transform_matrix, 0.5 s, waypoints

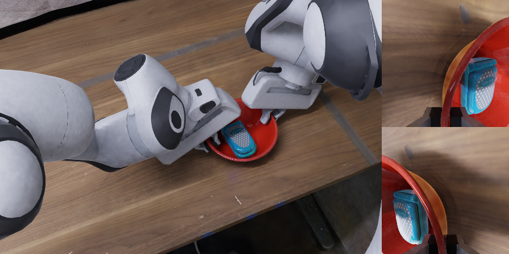R 473 -360 46, -26 49 -83, 1 -86 -51, 5. L 464 -210 48, -26 -47 -85, 1 -88 48, 7. Camera 22 29 883, 50 -22 -84, -40 -92 0
right matrix: 0.966 0.008 -0.260 0.473 0.138 -0.863 0.486 -0.360 -0.220 -0.505 -0.834 0.046; gripper: 0.005
left matrix: 0.966 0.012 -0.257 0.464 -0.113 -0.876 -0.469 -0.210 -0.231 0.482 -0.845 0.048; gripper: 0.007

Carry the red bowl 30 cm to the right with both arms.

right matrix: 0.965 0.006 -0.264 0.474 0.137 -0.865 0.482 -0.365 -0.225 -0.501 -0.836 0.039; gripper: 0.004
left matrix: 0.967 0.004 -0.255 0.474 -0.123 -0.867 -0.482 -0.213 -0.223 0.498 -0.838 0.038; gripper: 0.004
